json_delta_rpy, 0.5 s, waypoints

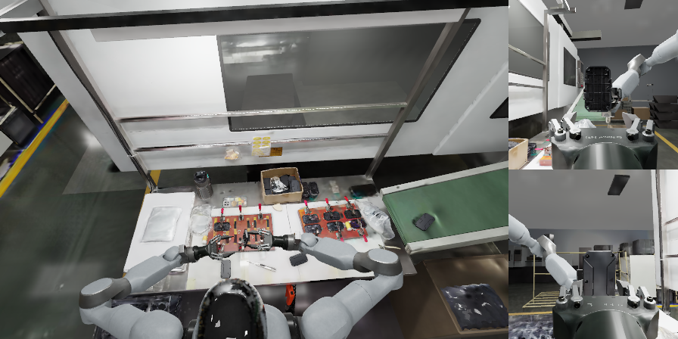R 390 -15 601, 10 98 17, 100 -9 -2, 57. L 385 51 558, 9 -98 17, -100 -10 -2, 79. Camera -60 -54 1649, 64 -2 -77, -6 -100 -3

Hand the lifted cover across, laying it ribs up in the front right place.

{"right": {"position": {"x": 0.0, "y": -0.1, "z": -0.1}, "rotation": {"roll": 0.0, "pitch": 0.0, "yaw": -0.1}, "grip": 0.39}, "left": {"position": {"x": 5.3, "y": -47.4, "z": 10.2}, "rotation": {"roll": -0.2, "pitch": 0.8, "yaw": 0.4}, "grip": 0.78}}
